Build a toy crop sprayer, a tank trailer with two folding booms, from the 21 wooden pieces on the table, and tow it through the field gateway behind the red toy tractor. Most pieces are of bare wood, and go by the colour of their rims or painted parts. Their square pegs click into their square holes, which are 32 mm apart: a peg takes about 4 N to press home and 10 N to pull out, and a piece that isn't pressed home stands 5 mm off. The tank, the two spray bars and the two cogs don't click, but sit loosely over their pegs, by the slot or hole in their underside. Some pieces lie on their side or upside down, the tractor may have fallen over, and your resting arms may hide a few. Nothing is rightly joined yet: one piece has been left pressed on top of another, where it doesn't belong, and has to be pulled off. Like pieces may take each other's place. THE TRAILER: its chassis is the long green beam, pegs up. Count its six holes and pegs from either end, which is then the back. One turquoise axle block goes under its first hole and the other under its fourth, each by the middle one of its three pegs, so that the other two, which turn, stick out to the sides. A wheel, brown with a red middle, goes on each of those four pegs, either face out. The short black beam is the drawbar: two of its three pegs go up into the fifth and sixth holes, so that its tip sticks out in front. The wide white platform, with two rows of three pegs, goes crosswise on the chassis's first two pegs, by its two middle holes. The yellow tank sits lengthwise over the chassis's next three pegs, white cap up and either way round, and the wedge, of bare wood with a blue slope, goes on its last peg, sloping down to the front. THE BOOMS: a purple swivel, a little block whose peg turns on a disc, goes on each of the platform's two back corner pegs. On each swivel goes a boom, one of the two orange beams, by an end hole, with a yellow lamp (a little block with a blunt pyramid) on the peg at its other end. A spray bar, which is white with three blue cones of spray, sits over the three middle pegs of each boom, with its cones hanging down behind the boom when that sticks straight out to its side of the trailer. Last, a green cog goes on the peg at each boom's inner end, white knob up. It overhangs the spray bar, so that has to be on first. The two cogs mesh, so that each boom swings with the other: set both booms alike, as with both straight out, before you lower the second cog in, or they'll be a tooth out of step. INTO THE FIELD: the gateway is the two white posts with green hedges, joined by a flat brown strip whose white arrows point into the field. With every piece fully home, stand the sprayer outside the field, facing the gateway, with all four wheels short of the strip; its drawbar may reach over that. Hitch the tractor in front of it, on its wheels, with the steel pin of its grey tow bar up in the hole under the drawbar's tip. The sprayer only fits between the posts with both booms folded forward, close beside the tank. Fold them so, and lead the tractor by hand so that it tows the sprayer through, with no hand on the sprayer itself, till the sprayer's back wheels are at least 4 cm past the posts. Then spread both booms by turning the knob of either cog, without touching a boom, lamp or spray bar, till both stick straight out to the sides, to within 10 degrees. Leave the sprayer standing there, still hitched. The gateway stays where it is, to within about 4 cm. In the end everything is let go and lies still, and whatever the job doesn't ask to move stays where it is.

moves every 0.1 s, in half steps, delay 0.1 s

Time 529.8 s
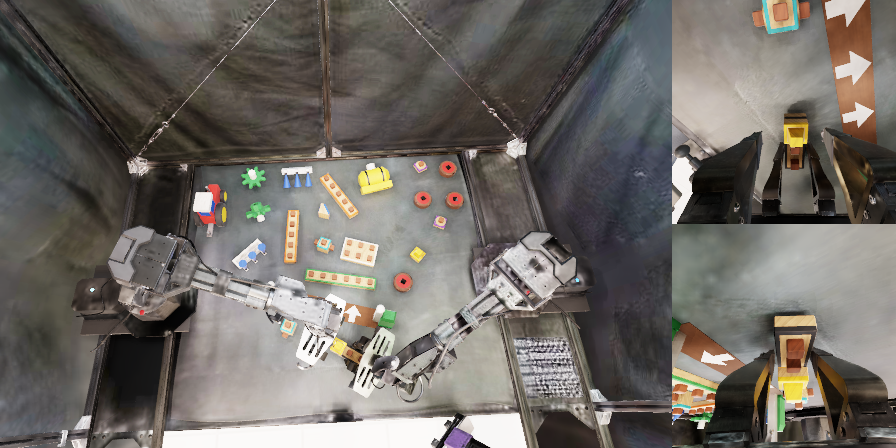C565 R509753273458587524452501412031 L495737280497600499544502590057

R583490464 L554502477
R570498472 L559502473
R556508476 L558502470
R535514484 L555502472
R522516490 L551500472
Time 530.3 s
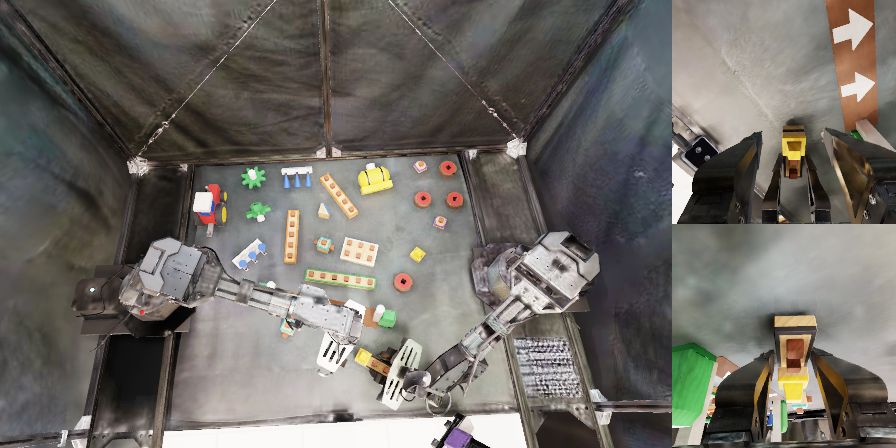C565 R524753268457587524452501412031 L507737276498600499544502590057

R512510495 L547500473
R509506497 L544498474
R508504496 L540500475501500498500
R508504496 L538496479
R508504496 L529496482
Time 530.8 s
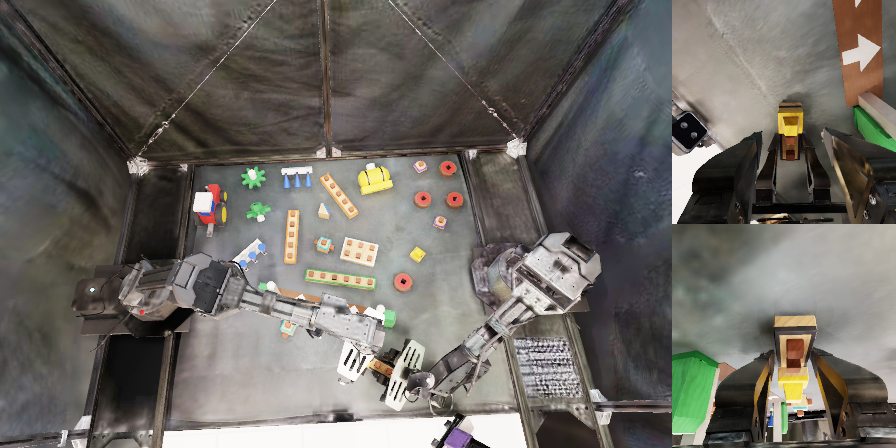C565 R525754267457587523453500412031 L517738273498600499544501590057

R508504496 L522496484
R503502497 L511496487
L504496489
L502494492
L501494492
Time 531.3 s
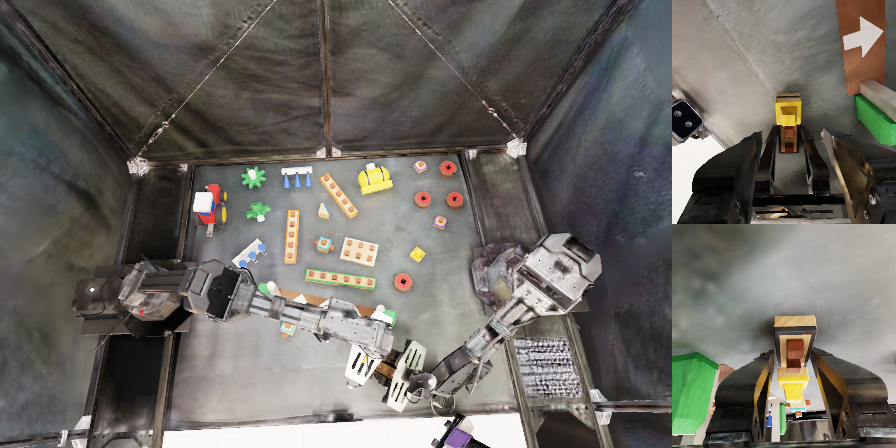C565 R525755267457587523454501411031 L520738271498600500544501590057

L502494494
L501496492
L500496494
hold
hold
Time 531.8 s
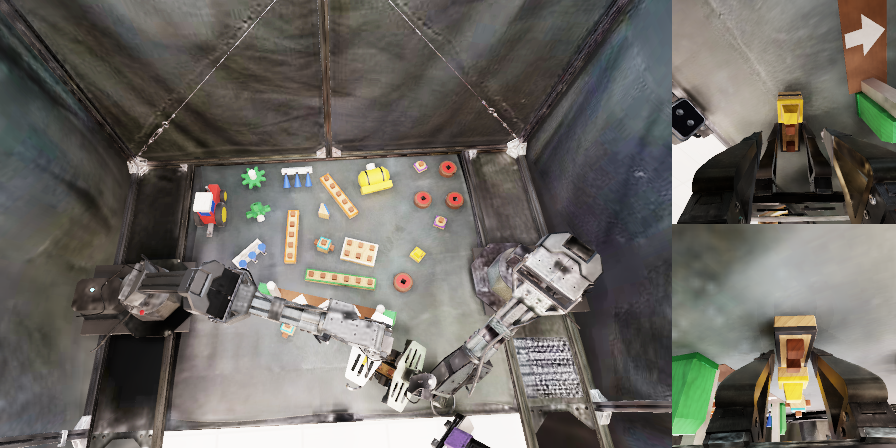C565 R525755267457587523454501411031 L520737270498600500544501590057

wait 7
L500514500
L501530503
L499554504
L498574506501498503500
L496572507
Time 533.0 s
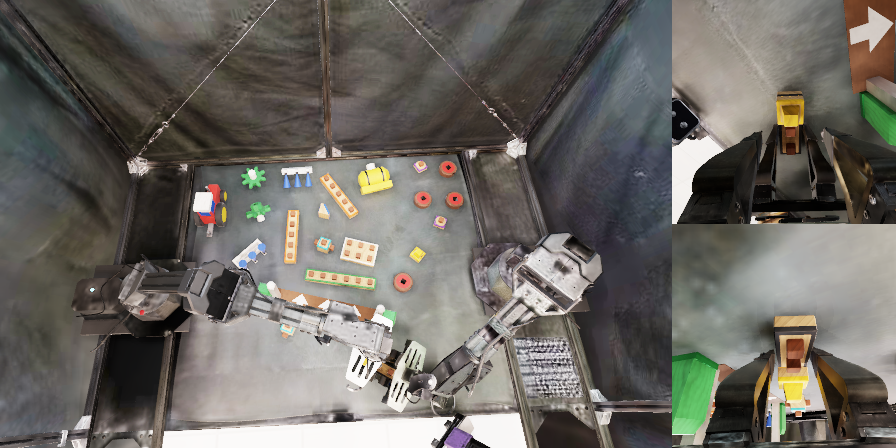C565 R525755267457587523454501411031 L521742270500600499544501590057

L496560507
L494540506
L494526506
L494514506
L494514506
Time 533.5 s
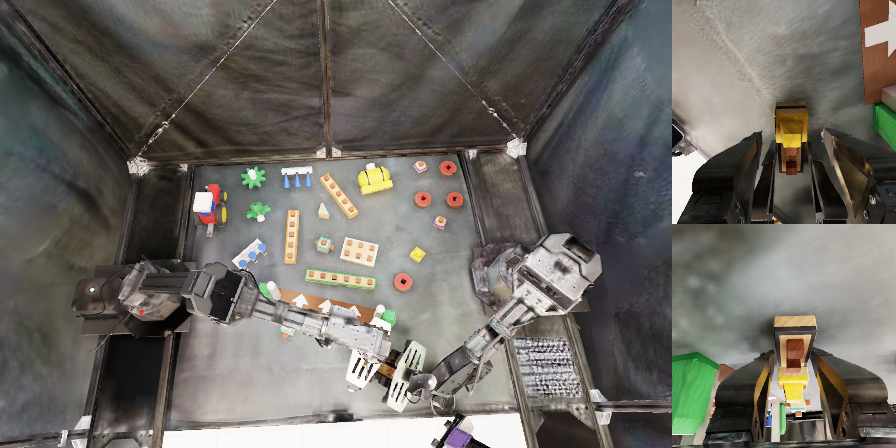C565 R525755267457587523454501411031 L521749270500600499544501590057

L493514508
L496512507
L497506503
L499504504
hold
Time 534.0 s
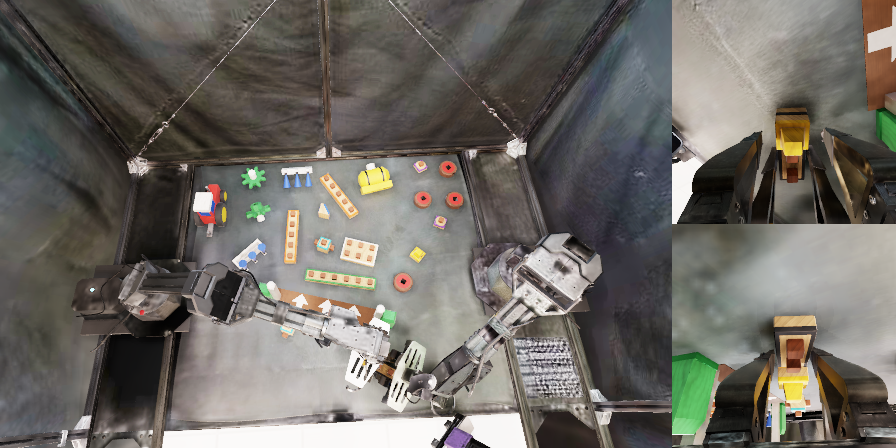C565 R525755267457587523454501411031 L520751270498600500544501590057

hold
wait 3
R505506504499500497490 L500498500500500500460
R508510502 L501498503500500500460
R509514505499502496490 L500498500500500500460
R511516504 L501502503500500500470
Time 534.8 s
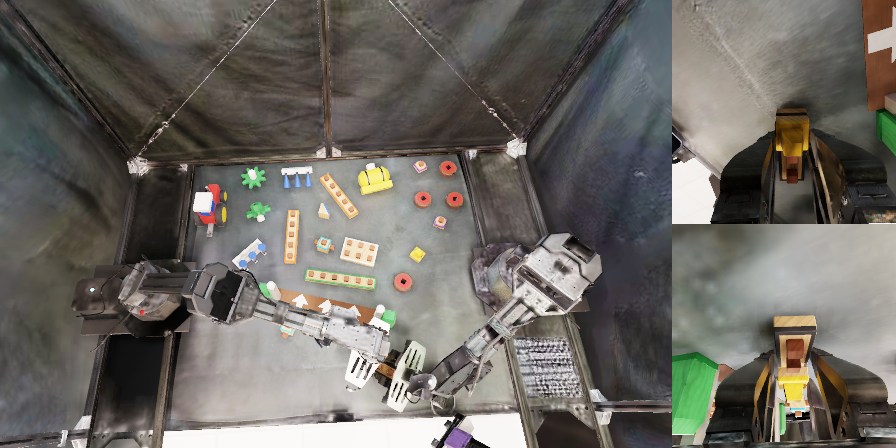C565 R525755267457587523454501411031 L520751270498600500544501590030

R515520507500504494490 L499500502499500502470
R517524507501504492490 L500500500499500502470
R517522506501504492490
R518526508501504492490
R518526508498504493490
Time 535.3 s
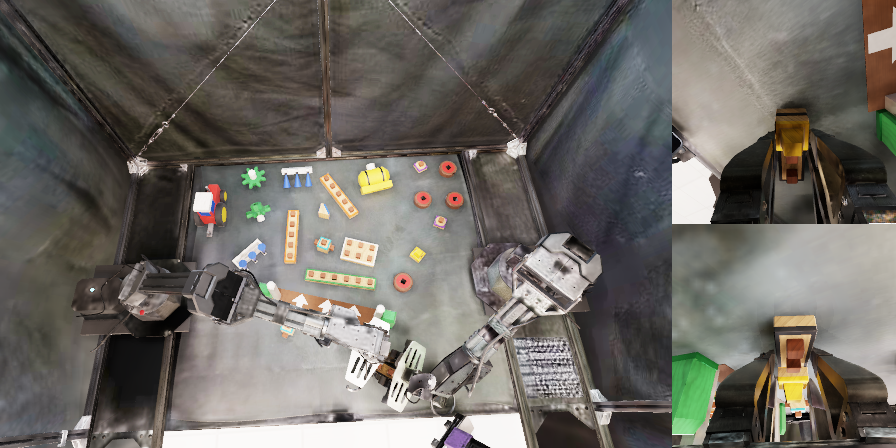C565 R525755267457587523454501411031 L520751270498600500543501590030

R519526506500504494490
R518526508501504492490
R517526507501504492490
R517524506500504494490
R517524507500504494490
R517524507500504494490
R517524506500504494490
R517526507501504492490
R518526508501504492490
R518526508501504492490
R517524506500504494490
R518524508500504494490
R517524507501504492490
R517524506500504494490
R518524508500504494490
R518524508501504492490
R517524507501504492490
R518524508500504494490
R517524507500504494490
R517526506500504494490 L503494499501500498490
R517524507500504494490 L504488499499500496490
R517524506500504494490 L508482501
R517524507500504494490 L511480499500500494490
R517524506500504494490 L510478495498500493490
R517524507500504494490 L509476497498500493490
R518524508500504494490 L511474497498500493490
R518526508501504492490 L512470495499500491490
R517524507500504494490 L511470497499500491490
R517524507500504494490 L511470497498500493490
R517524506500504494490 L511470497498500493490
R517524506500504494490 L509470497498500493490
R518526508500504494490 L510468495498500493490
R518526508500504494490 L509470497498500493490
R517524506500504494490 L509468499498500493490
R517524507500504494490 L509468497500500494490
R519524506500504494490 L507470498
R518526508501504492490 L507470498
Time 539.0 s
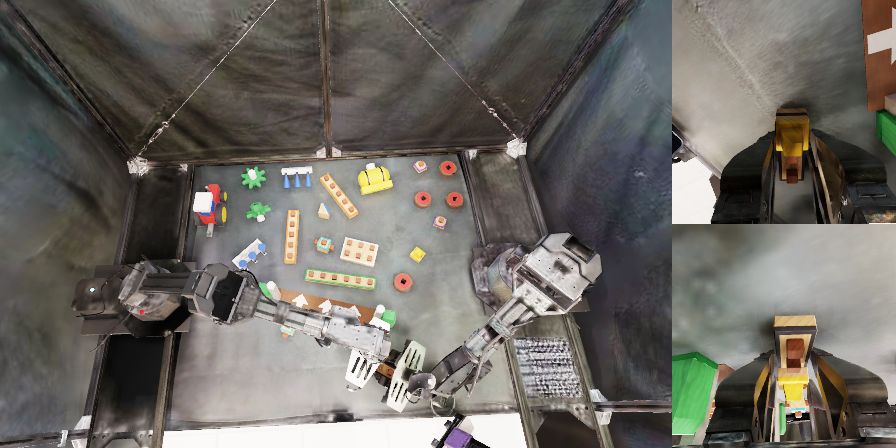C565 R525755267457587523454501411031 L520750270497600500543501590030

R518524508501504492490 L503480499499500497490
R519526506501502492490 L494508500
R517524506500504494490 L487520500501500509490
R517524506500504494490 L486520498503500509490
R519526506501502492490 L488524498501502509490
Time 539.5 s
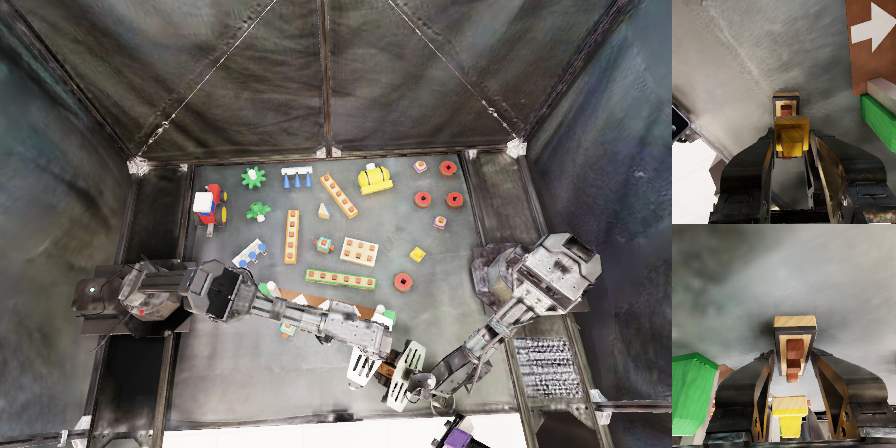C565 R525755267457587523454501411031 L522743271502600499543500590030

R517524506500502494490 L487530496501500509490
R519524506500504494490 L489532496502500507490
R519524506500504494490 L488534498502502507490
R519524506501504492490 L489530496502502507490
R517524507501504492490 L489530496502500507490
R517524507500504494490 L490522499502500507490
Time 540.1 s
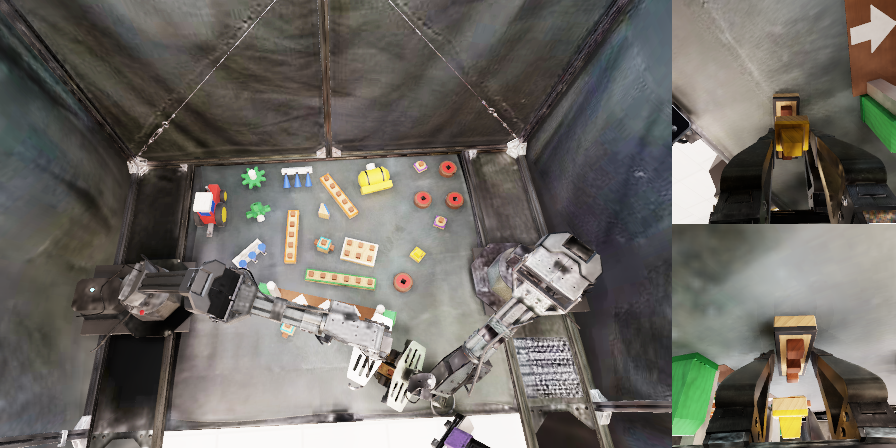C565 R525755267457587523454501411031 L521744271500600499543500590030

R518524508500504494490 L494512498
R518526508501504492490 L495508496
R518526508500502494490
R518526508501504492490
R517524506500504494490
R518524508500504494490
R517524507500504494490
R517524507500504494490
R517524506500504494490
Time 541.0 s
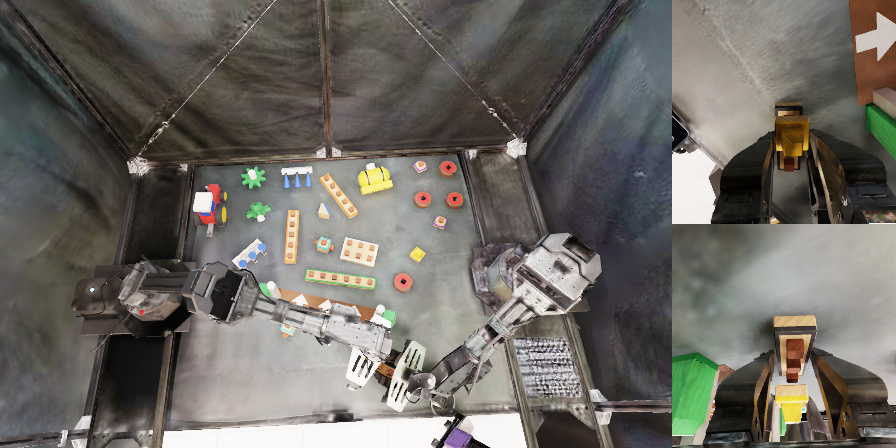C565 R525755267457587523454501411031 L520746271497600500543501590030

R518526508501504492490 L504498501
R518524508500504494490 L502496501
R517524506500502494490
R518526508501504492490
R518524508500504494490
R519524506500502494490
R513516504499502496490 L502490501
R508508502501502498490 L502486501
R504502501500500500490 L500480500
R498494499499500502490 L502478501
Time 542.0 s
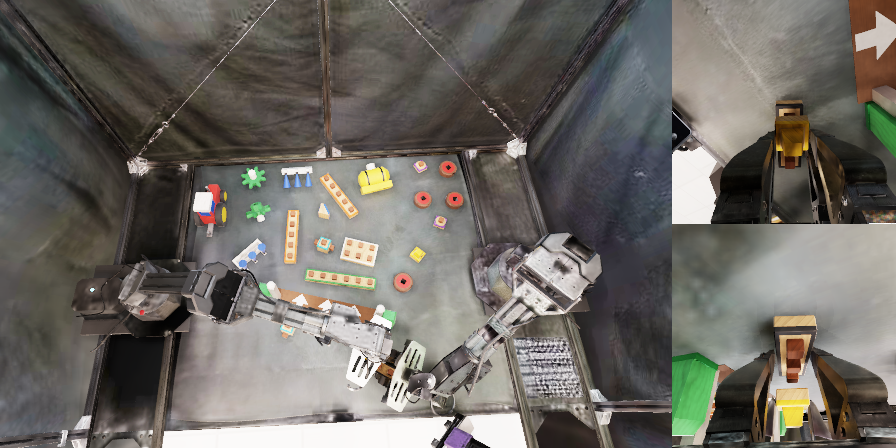C565 R525755267457587523454501411031 L520745271497600500543501590030

L501476503
L500474500
L500482500
L502484501
L502490501
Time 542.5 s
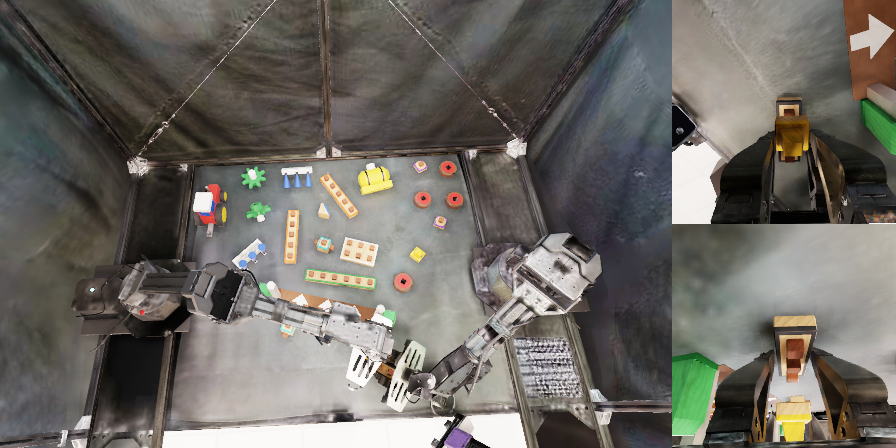C565 R525755267457587523454501411031 L520742271497600500543501590030

L502490501
L502492501
L502490501
L502492501
L500492500
L502492501
L502492501
L502492501
L500496500
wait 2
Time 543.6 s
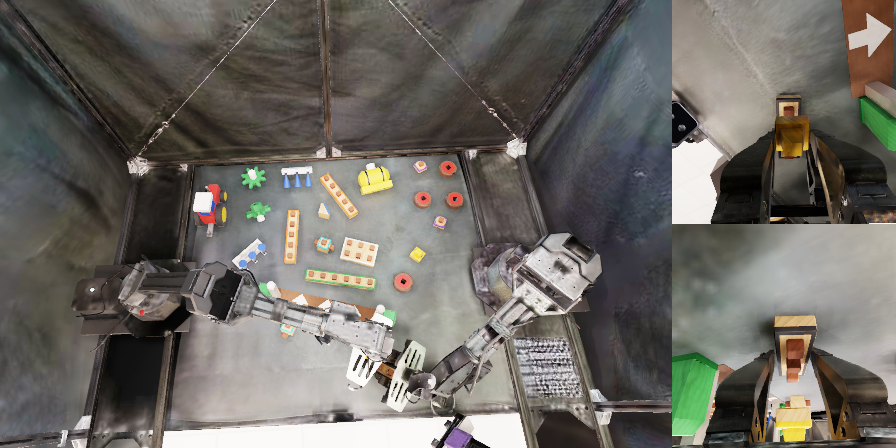C565 R525755267457587523454500411031 L520741271498600500543501590030

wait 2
R501500498500500500517 L493502517500508500490
R498498499500500500517 L484500529499516502490
R498500499500500500515 L460502565499530508490
L444502595498542512490
R503490499 L424502623496550511490
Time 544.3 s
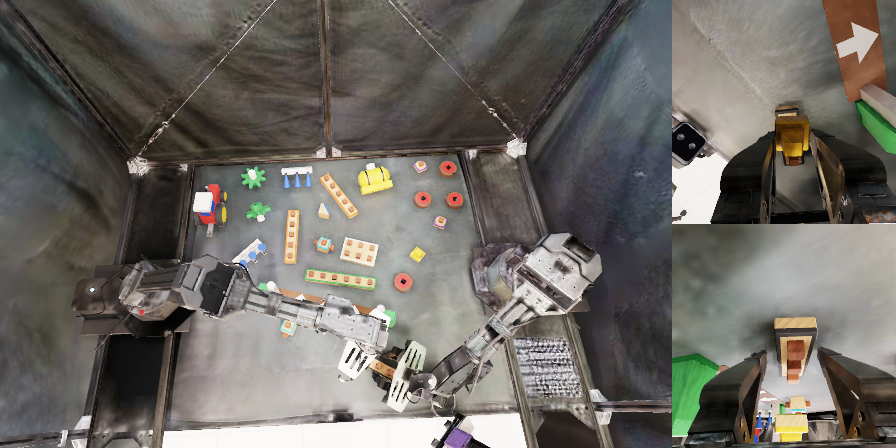C565 R526755267457587523454501411046 L516740275496600500557502582030

R508480496 L413504634494556511490
R508482496 L436508593498534508490
R504490495 L469510545499512504490
R501496498 L487512506
L492512498
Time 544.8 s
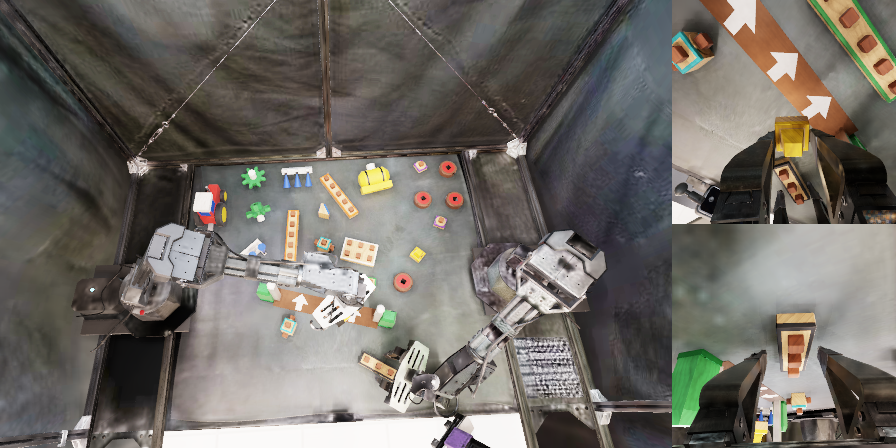C565 R527753267457587523453501412047 L505739294493600499576506565030

L492512499
L494512500
L494510498
L496508499
L496506499
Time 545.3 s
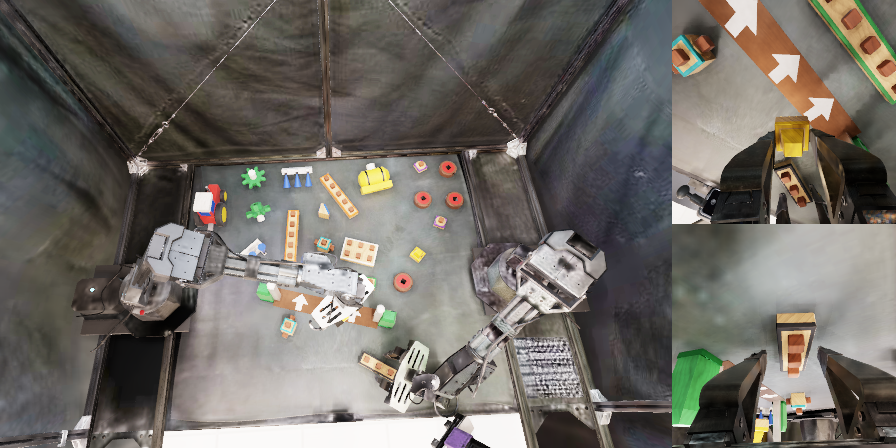C565 R527753267457587523453501412047 L504740294492600499576507564030

L499506497
L499504502
hold
L500504500
L500504500
L500504500
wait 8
R498486499 L494500517500506500490
R500474500 L489496534498512499490
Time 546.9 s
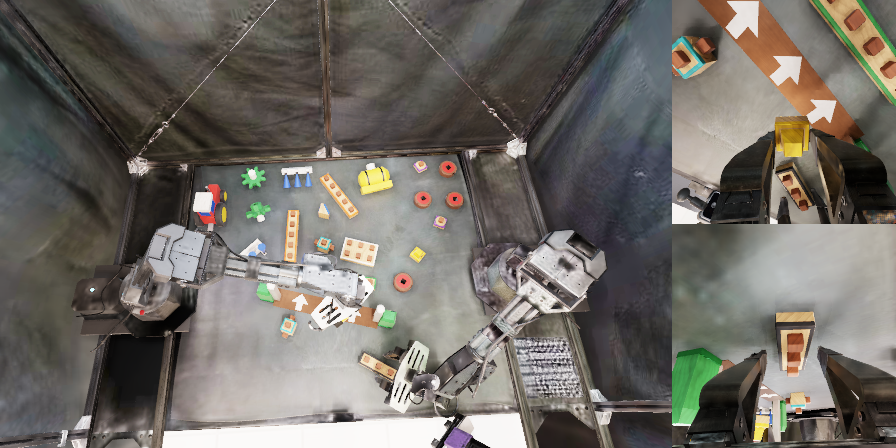C565 R527752266457587523454501411047 L504741294491600500577507563030

R499452508 L472492575497524497490
R499440515 L457484612496532492490
R499442515 L440480638495540490490
R497454522 L425482646497542491490
R496474518 L409486637497546491490
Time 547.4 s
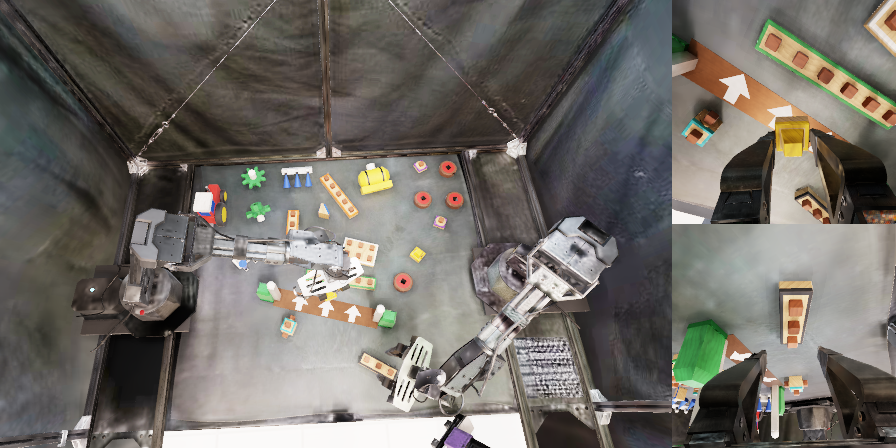C565 R527742267456587522455501411047 L495741311493600499592507539030

R496490513 L399490629499548489490
R497500510 L399496610501544490490
R498502508 L400500594501540492490
R498502508 L428512559502526494490
R498500506 L453520535501512496490
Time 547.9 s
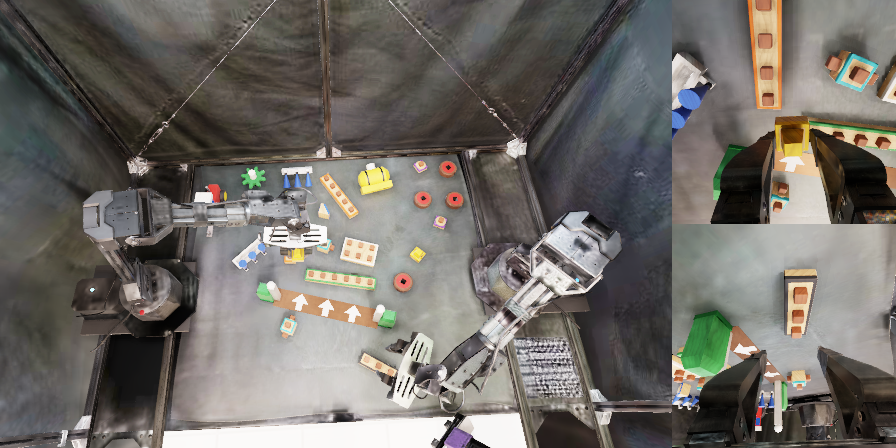C565 R526740269457587523454500411047 L475741335498600500600502503030

L476524515
L485524508
L491514508
L492508506
L492504506
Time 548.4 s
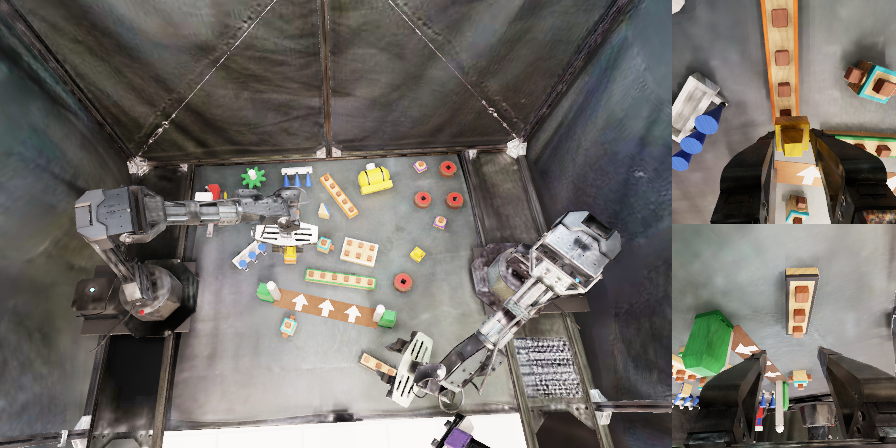C565 R526740269457587523454501411047 L471745337500600501600500498030

L493504508
L495502509
L493502508
L496502507
L497500503
hold
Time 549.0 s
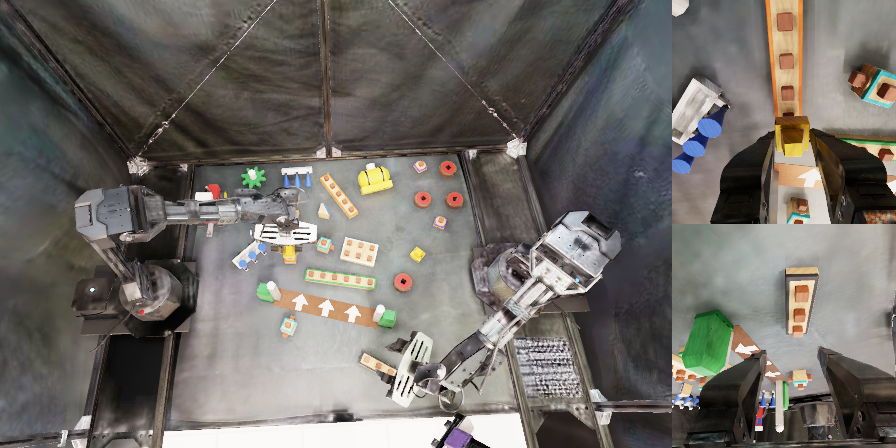C565 R526740269457587523454500411047 L470745337499600501600501499030

hold
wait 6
L500506500
L496512499
L496516501
L496516501
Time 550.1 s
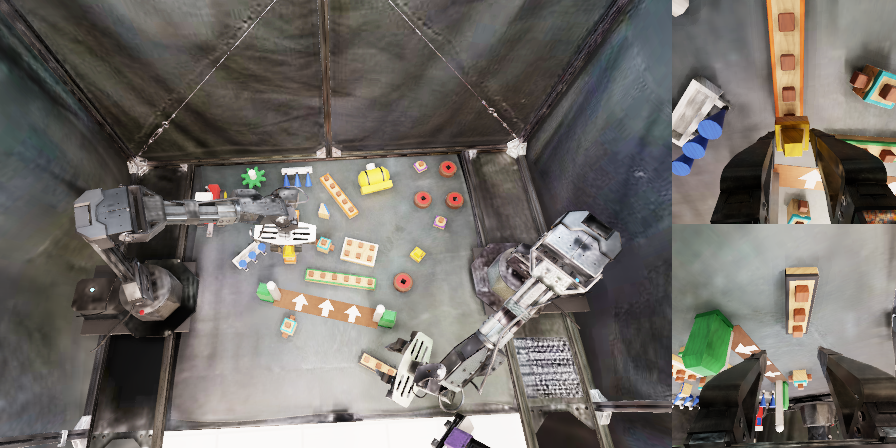C565 R526740269457587523454500411047 L470746337500600501600500499030

L496514501
L496512499
L496510501
L496510501
L498508499
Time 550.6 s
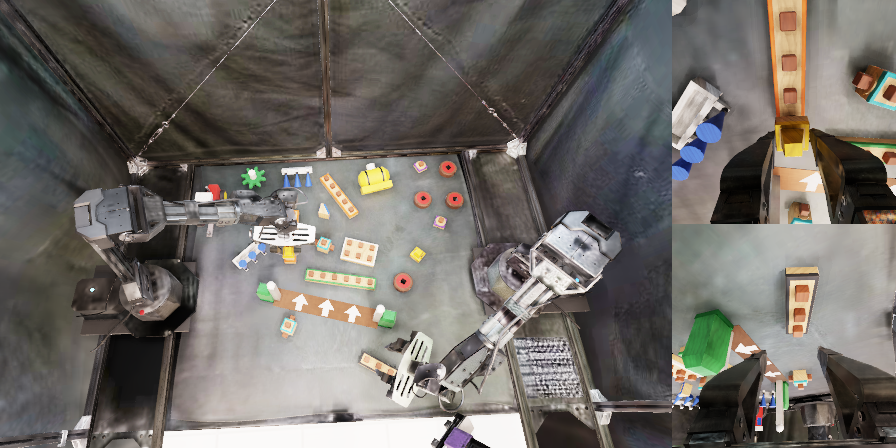C565 R526740269457587523454500411047 L470747337501600501600499499030

L496508501
L496510501
L498510499
L498508499
L500506500
hold
